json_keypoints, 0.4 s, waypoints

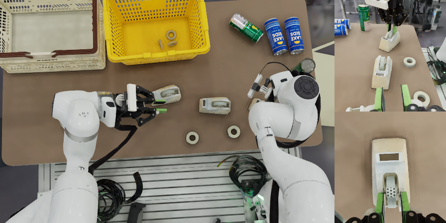R 325 -388 74, 0 0 -100, 86 -51 1, 24. L 340 12 188, 1 -94 -35, -99 -6 15, 24. Camera 112 1 1420, 17 0 -99, -6 -100 -1
{"right": {"points": [324.6, -387.8, 193.9, 305.9, -377.0, 73.8, 344.0, -399.6, 74.0]}, "left": {"points": [338.7, 124.6, 230.6, 318.1, 11.0, 191.4, 361.1, 13.8, 184.9]}}

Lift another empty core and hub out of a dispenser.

{"right": {"points": [324.6, -375.5, 229.3, 306.2, -354.2, 110.7, 341.8, -377.4, 108.7]}, "left": {"points": [339.4, 220.1, 244.0, 319.6, 129.8, 164.4, 360.6, 140.7, 153.9]}}
